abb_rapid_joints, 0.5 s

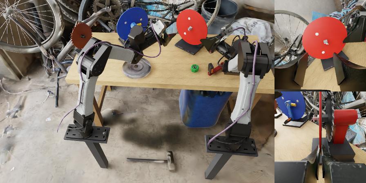R joints -3 122 59 85 -51 18, 504 -219 645, 63 74 23, 77 -64 -1, 4. L joints -33 116 74 58 22 18, 468 -42 730, 54 -80 25, -70 -59 -40, 59. Camera -410 -17 1332, 61 12 -78, 12 -99 -6
T_ROB_R: MoveAbsJ [-3.2,122.2,59.0,85.3,-51.1,18.3], vmax, fine, tool0;
T_ROB_R: g_MoveTo 3.9;
T_ROB_L: MoveAbsJ [-33.2,116.1,74.3,57.7,21.9,18.3], vmax, fine, tool0;
T_ROB_L: g_MoveTo 59.4;

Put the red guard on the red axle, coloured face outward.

T_ROB_R: MoveAbsJ [-4.2,118.3,60.2,75.2,-53.2,13.8], vmax, fine, tool0;
T_ROB_R: g_MoveTo 0.0;
T_ROB_L: g_MoveTo 60.0;
